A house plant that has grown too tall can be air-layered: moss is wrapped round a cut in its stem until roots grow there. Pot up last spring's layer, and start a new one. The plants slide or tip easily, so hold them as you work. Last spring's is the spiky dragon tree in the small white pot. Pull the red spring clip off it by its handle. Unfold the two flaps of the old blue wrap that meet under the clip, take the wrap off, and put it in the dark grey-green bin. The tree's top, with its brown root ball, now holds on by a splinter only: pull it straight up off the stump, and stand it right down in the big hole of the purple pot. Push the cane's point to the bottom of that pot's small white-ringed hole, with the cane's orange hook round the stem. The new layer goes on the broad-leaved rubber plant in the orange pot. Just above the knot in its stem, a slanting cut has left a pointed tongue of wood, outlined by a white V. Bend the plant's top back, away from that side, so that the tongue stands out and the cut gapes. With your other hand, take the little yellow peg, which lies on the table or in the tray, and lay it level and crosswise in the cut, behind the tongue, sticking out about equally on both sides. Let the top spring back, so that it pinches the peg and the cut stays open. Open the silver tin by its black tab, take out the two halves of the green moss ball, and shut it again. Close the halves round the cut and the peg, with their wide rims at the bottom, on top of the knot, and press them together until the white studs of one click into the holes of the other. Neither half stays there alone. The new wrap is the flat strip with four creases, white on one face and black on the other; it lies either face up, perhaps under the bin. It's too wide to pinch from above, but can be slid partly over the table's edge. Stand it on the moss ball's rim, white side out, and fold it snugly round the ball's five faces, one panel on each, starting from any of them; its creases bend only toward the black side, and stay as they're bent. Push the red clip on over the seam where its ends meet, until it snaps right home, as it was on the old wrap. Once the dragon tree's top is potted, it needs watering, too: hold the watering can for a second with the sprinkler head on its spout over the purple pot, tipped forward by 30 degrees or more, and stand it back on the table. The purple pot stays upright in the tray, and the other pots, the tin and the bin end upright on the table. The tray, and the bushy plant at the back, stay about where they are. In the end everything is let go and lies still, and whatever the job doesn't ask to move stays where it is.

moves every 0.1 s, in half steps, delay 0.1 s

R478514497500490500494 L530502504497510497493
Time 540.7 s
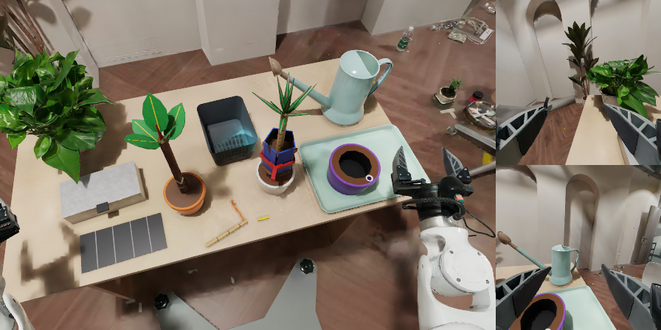C560 R598642341506501600600495494082e580645199 L360647310448514584586514550082e444655196

R456528495498480500494 L562506507493518494493
R446540492494476501500 L576504508491522494500
R468526495496486501500 L548502506495514497500
R468526495498486502493 L548502506495514497493
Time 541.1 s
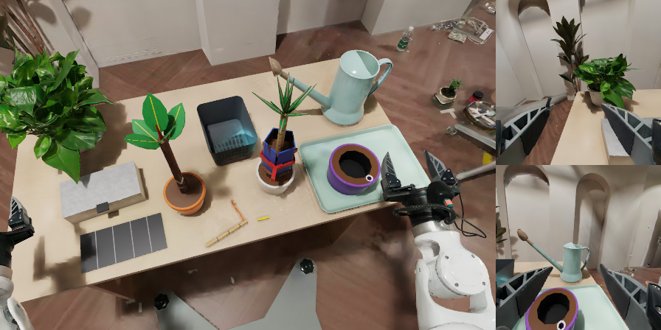C560 R590646340493502600600495507076e581644198 L371648311459520589591512539076e444654192

R454532494498480502493 L564506508493520494493
R446540492496476501500 L577504511493524492500
R469526493496486499500 L548502506495514497500
R469526493496486499494 L548502506495514497490
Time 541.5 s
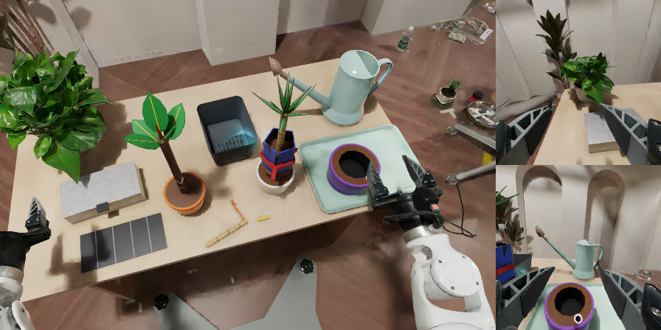C560 R582652339480503598598496520070e583643198 L383649313471525592596510527070e444652189

R455530492498480500494 L564506508493520494490
R446538492496476501500 L577506511491524494494
R468526495496486499500 L548504506495514497500
R468524497498486500493 L548502506497514497490
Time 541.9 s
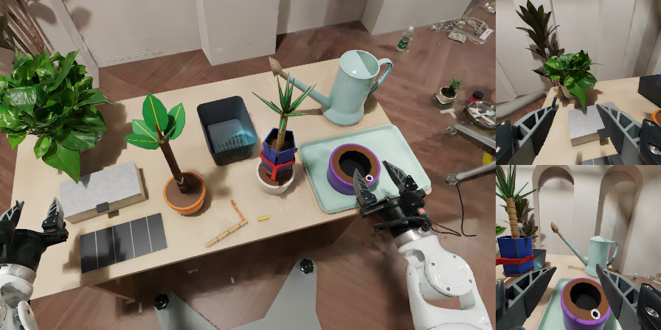C560 R573657338468505595595497532065e586642199 L394650314484531594599507515061e442651187

R454530494498480500493 L564506506493518494490
R446536494496476501500 L578506509491522494494
R468520497498486500500 L550502507497514497500
R468520497500486500494 L550502507497512497500
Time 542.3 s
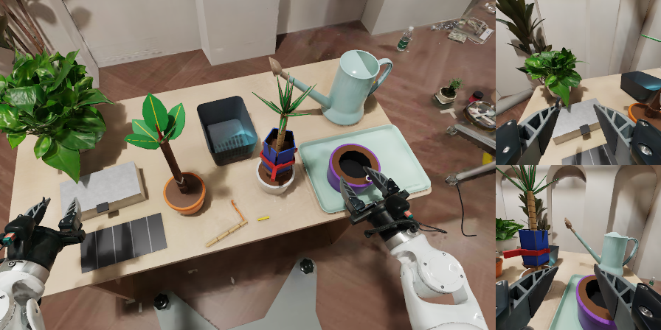C560 R565662337456506590590497544058e588642202 L406651315496535594600504503051e441650186

R454528494498480500494 L564506508495516497500
R446536494496476501500 L580504509495520497500
R467520499498486500500 L550504505497512497500
R467520499500486500492 L550504505498510498500
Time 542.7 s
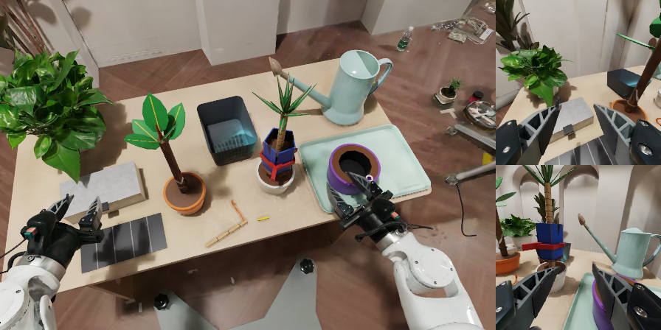C560 R556668335445507583583498555053e590643205 L418652317506538592600502493051e440650185

R454528494500480500492 L564506508497512497500
R446536494498476502495 L578506509497516497500
R467520499498486500500 L550502507498510500500
R468516505498488500500 L550502507500508500490
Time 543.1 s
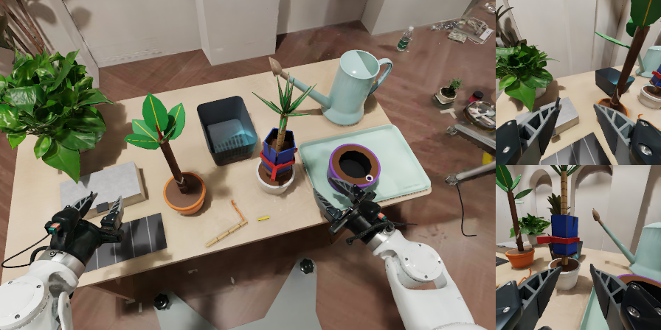C560 R548673334435508575576499565045e591645210 L429653318514540591599500485051e440650186

R455522509498486500500 L564502508500510500490
R445526510498482500500 L580504509498512500494
R465514509500488500500 L550502507498508500500
R474506517 L552500507500508498490
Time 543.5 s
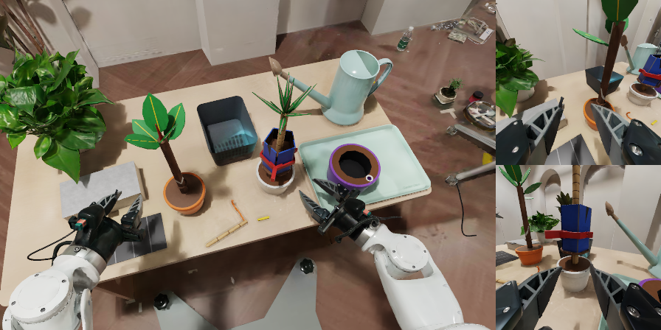C560 R539677335428508569569500572045e591647216 L441654319519541589598500479042e441650187

R470506524 L562502507500508500490
R461506528500496500500 L578504509500510500494e498502508
R476504517 L552500507500508498500e493500505
R477502522 L552502505500508500500
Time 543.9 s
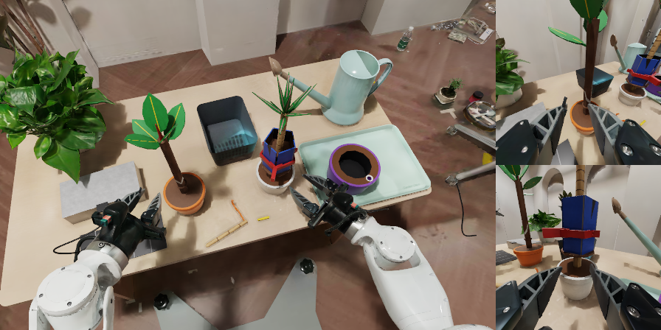C560 R534678340427509567568500574045e590649221 L452655321524541588597499474033e441651188

R472504527 L562504507500508500500
R464502533 L580504507500510498500
R477500522 L552500505500506500500
R490500510 L552502505500506500500
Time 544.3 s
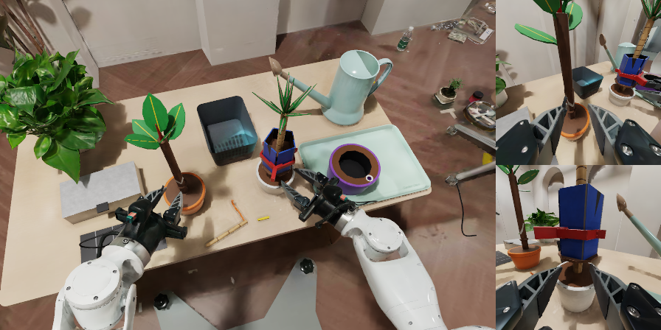C560 R529678344426509567567500574045e588651225 L464656322528541587595500469033e442652190

L562502507502506500500
L580506507500510498500
L553502503500506498500
L550504505500506500500
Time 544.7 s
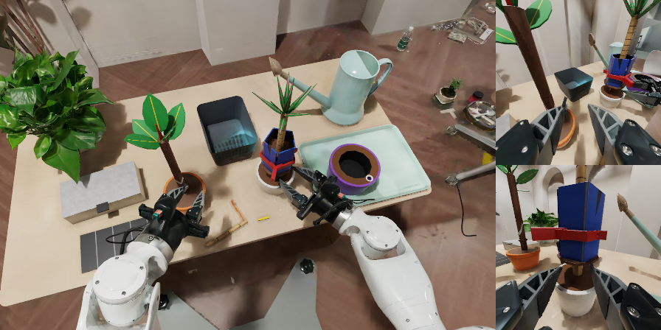C560 R529679345426509567567500574045e587652225 L475656323532541586594500465033e445654193

L562506505500506500500
L572506506500508498500
L551504503
L540502505
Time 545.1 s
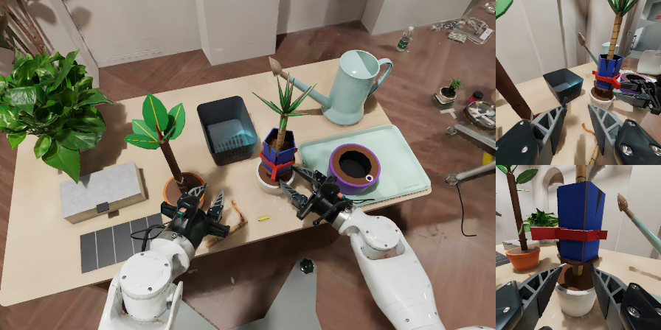C560 R529679345426509567567500574045e587652225 L486658324535541584592500462033e447655196

L540502505500502500500
L540502503498504500500e505506515
L530502502
L524500503500504500500
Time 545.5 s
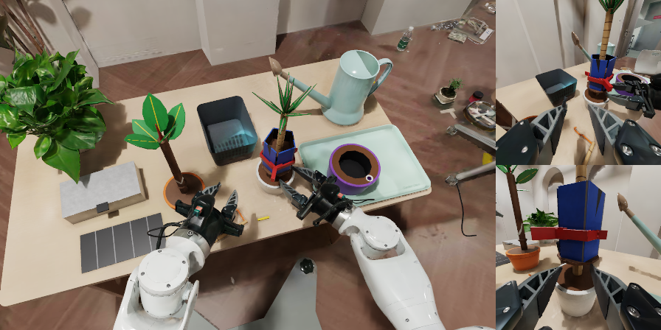C560 R528679345427509567567500574045e587652225 L493658325536541584592500461033e449656198

L520502502
L518500502
L518500502
L518500502
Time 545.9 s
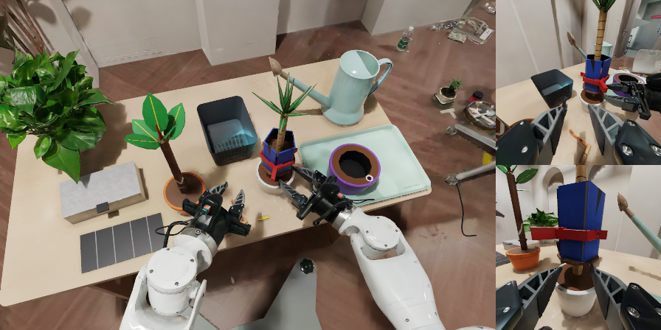C560 R528679345427509567567500574045e587652225 L496658325537541583591500459033e450657199

L518502502500502500500
L512500501
L504500501
hold
